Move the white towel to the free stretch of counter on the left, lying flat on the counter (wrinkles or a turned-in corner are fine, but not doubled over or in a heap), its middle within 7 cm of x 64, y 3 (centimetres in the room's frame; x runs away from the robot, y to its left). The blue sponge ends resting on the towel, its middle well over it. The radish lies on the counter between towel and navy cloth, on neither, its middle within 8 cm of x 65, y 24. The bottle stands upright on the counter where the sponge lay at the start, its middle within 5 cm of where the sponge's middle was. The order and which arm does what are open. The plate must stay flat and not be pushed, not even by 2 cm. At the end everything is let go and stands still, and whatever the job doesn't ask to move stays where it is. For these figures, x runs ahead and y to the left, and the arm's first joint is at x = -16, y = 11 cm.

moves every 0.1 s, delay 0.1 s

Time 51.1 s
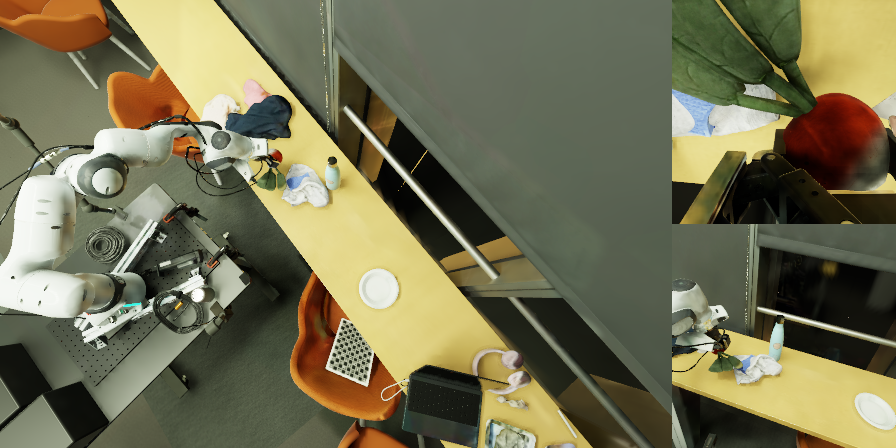C577 R427813404532591525431505572070e332693329

R490513542501498496490
R491516542501499496490
R493521540502499495490
R496522536502499495490
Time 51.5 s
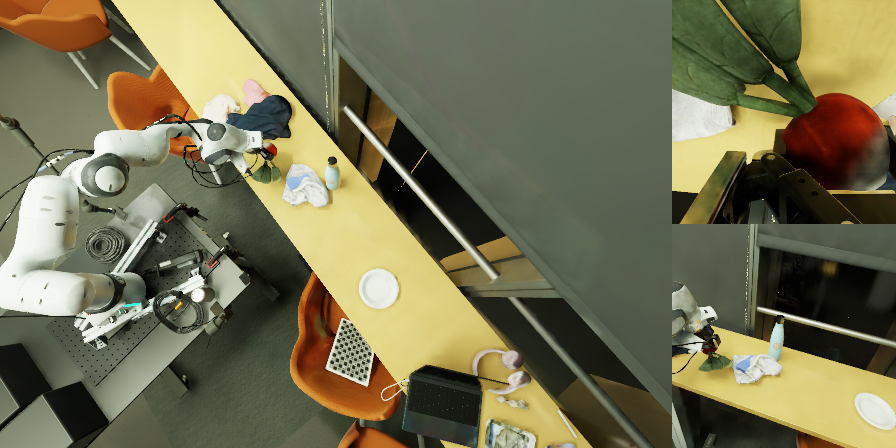C577 R421819413531592525430505571070e329701331

R498522532502499495490
R501519528502499495490
R504511524503499495490
R506508520503498496490
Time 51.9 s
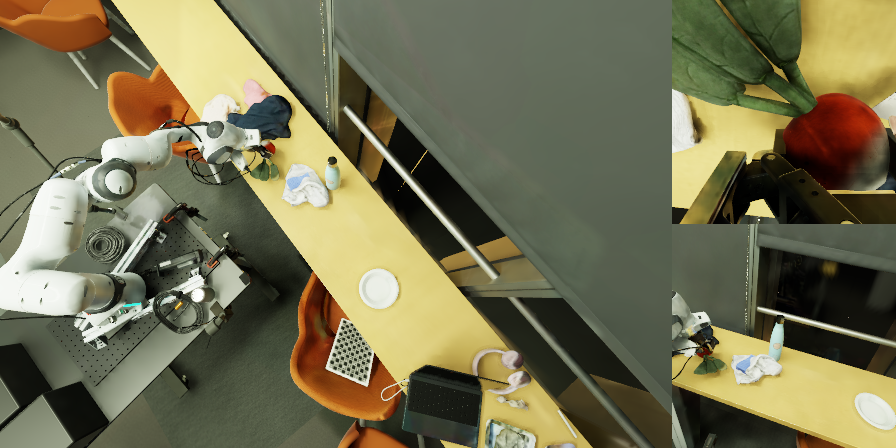C577 R418827418533591524430506571070e328711330

R508505516503498496490
R509504514503498497490
R510502512503499497490e515513493
R510502511503499497490e515512493
